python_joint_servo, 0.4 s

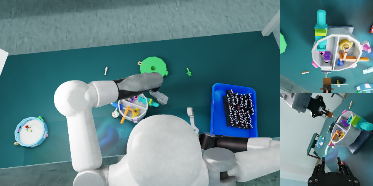R joints 34 78 -97 -126 102 -19 24, 237 -55 155, 44 89 -15, 36 -32 -88, 34. L joints -117 4 126 -89 -22 50 -75, 427 88 200, 20 40 -89, -90 43 -1, 4. Camera 8 51 1260, 36 -2 -93, -9 -100 -1
right.servo_j([0.585, 1.369, -1.700, -2.201, 1.774, -0.323, 0.424])
right.gripper.move(0.034)
left.servo_j([-2.037, 0.078, 2.194, -1.561, -0.376, 0.877, -1.317])
left.gripper.move(0.004)

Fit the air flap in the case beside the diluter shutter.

left.servo_j([-2.000, -0.018, 2.271, -1.512, -0.433, 0.894, -1.253])
left.gripper.move(0.000)
